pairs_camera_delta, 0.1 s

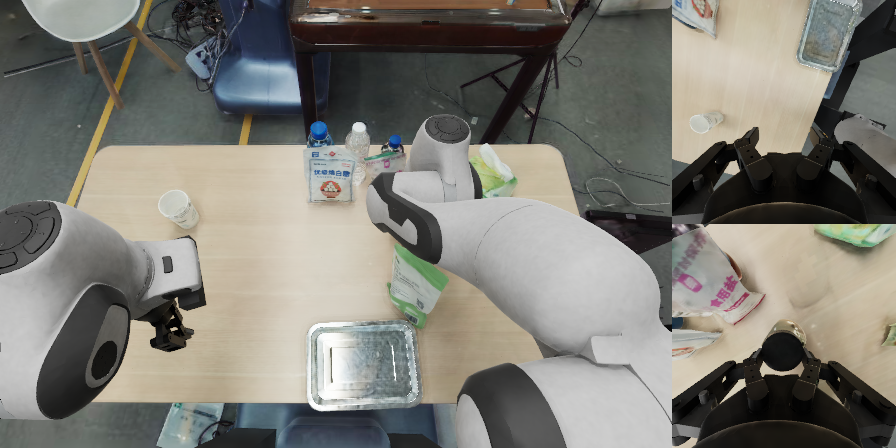R 177 -23 865, 1 39 92, 87 46 -20, 58. L -250 136 585, 1 39 92, 29 88 -37, 79. Camera 895, -1 -40 -92

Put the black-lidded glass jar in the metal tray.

R: position x=-44 y=-5 z=-36 rotation rx=-0.3 ry=-1.0 rz=-2.7 grip=-40 | L: position x=+0 y=+0 z=+0
